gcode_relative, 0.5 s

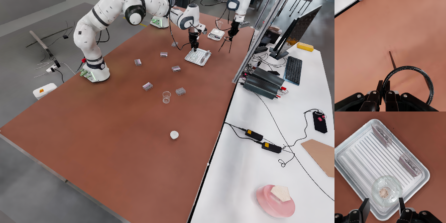R 544 88 118, 17 19 -97, 75 -66 0, 52. L 796 449 124, 6 -6 -100, -54 -84 2, 8. Camera 860 -1152 860, -22 55 -81, 89 46 7

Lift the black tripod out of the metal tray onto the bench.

T1 G91 G1 X1.3 Y0.6 Z-3.0 A0.0 B0.0 C0.0 S52.5
T2 G91 G1 X0.0 Y-0.2 Z0.7 A0.0 B0.0 C0.0 S0.0
